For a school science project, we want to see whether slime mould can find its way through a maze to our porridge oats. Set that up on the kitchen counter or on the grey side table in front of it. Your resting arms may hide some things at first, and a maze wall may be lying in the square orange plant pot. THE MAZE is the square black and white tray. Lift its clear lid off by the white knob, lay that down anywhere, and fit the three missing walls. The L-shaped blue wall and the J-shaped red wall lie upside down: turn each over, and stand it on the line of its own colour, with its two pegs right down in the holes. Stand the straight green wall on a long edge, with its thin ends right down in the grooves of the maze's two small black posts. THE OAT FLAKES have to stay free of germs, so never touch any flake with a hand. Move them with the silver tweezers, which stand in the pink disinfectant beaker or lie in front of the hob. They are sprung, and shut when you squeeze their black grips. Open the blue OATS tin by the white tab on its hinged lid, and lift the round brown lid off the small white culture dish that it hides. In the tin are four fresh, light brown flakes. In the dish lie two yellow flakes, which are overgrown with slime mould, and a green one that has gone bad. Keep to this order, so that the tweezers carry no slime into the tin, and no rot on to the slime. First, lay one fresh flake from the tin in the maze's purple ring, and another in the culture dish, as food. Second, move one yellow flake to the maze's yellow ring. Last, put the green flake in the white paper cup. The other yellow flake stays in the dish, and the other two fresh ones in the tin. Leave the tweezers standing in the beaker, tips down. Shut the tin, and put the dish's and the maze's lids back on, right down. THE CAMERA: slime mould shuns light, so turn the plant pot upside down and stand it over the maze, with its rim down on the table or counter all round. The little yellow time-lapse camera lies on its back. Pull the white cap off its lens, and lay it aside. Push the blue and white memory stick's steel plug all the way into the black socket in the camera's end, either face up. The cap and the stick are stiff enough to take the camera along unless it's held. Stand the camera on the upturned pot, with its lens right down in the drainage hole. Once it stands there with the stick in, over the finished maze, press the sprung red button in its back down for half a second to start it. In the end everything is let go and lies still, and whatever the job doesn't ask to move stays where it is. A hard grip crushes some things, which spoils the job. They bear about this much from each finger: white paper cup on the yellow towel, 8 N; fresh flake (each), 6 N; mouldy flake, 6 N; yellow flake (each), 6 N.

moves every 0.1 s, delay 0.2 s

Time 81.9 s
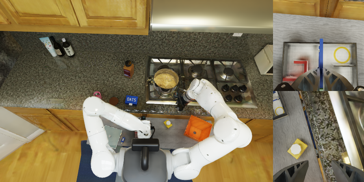C559 R569759377474596508531501595030e596656299 L510795348501594535600499501004e440691343

hold
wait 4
L500503500
L500506499
L499508498
L499508498
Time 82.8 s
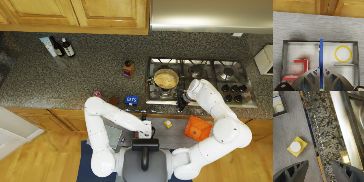C559 R570759377475597508530500595030e596656299 L511796348500594534600500501004e440695344

L499508498e499512503
L500508498e500513503
L500508498
L500507500
L500507501
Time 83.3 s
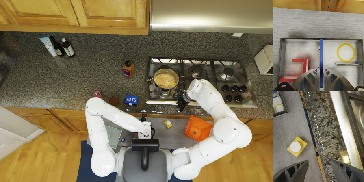C559 R570759377475597508530500595030e596656299 L510800348500594534600500501004e440699345

L500508501
L501505500
L501503499
L501503499
L500503500
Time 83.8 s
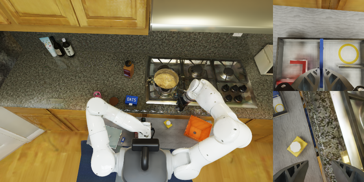C559 R570759377475597508530500595030e596656299 L510803348500594534600500501004e441700346

L500503500
L501503500
L501503499
L501503499
L500503499
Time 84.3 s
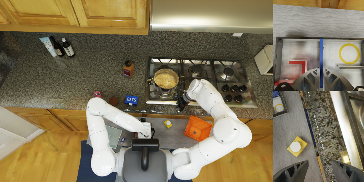C559 R570759377475597508530500595030e596656299 L510804348500594534600500501004e441701346

L500503500
L501503500
L501503500
L501503500
hold
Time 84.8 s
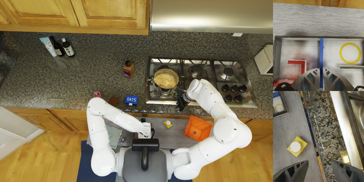C559 R570759377475597508530500595030e596656299 L510805348500594534600500501004e441701346

hold
hold
hold
L500500500
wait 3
L500500500500500500514
L500500500500500500513
L500500500500500500510
hold
hold
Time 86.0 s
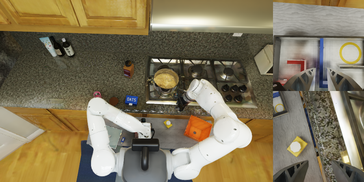C559 R570759377475597508530500595030e596656299 L510805348500594534600500501015e441701346

hold
L500491500
L500482500
L501476501
L501476501
L493479512505498500500
L485481523510495501500
